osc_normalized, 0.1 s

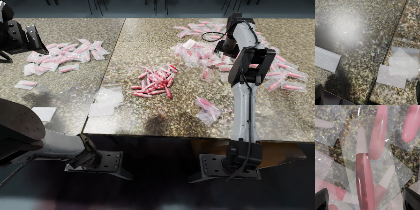R 605 -370 50, 39 -23 -89, -51 -86 0, 78. L 233 406 314, 46 19 -87, 39 -92 1, 98. Camera -90 0 548, 55 3 -83, 4 -100 -2

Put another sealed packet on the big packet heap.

[-0.151, 0.029, 0.042, 0.003, 0.044, 0.023, -0.59, 0.000, 0.000, 0.000, 0.000, 0.000, 0.000, -1.00]
